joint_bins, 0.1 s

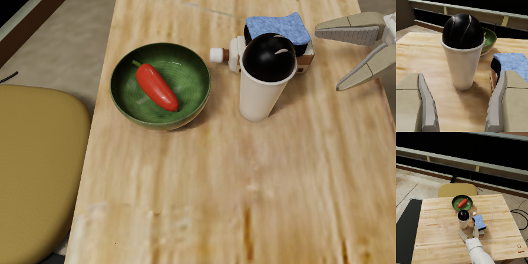R joints -71 90 103 128 -140 53 65, 462 -66 138, 94 17 -31, 18 -98 0, 103. Camera 661 308 559, 2 -47 -88, -100 -6 0

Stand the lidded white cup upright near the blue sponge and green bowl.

done
